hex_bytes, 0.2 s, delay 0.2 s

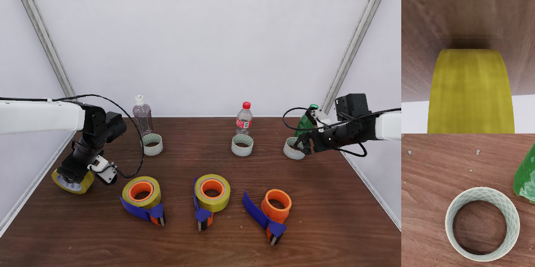R 370 476 528, -20 76 61, 95 1 30, 92. L -375 486 412, -59 80 10, -19 -1 -98, 69. Camera 575, 0 63 77, 100 0 0

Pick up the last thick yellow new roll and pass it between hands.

8015E86E38827AC8746C27FE8068007FA7FD804AE8
